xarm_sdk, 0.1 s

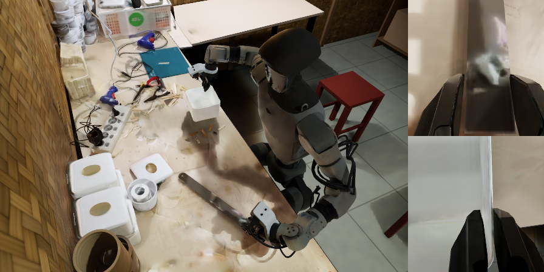R 90 -415 87, 21 -1 -98, -13 -99 -2, 6. L 184 180 20, 36 -72 -59, -90 -44 0, 32. Camera 465 513 855, -25 -64 -73, -93 37 0
right.set_servo_cartesian([90.2, -415.2, 87.2, -179.1, -12.3, -7.8])
right.set_gripper_position(65)
left.set_servo_cartesian([184.2, 179.9, 19.7, 180.0, -53.5, -63.6])
left.set_gripper_position(331)

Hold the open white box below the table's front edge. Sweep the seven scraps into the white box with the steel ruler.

right.set_servo_cartesian([39.1, -404.5, 95.0, -179.7, -14.6, -4.1])
right.set_gripper_position(0)
left.set_servo_cartesian([202.5, 151.1, 25.3, 179.5, -54.6, -71.0])
left.set_gripper_position(0)
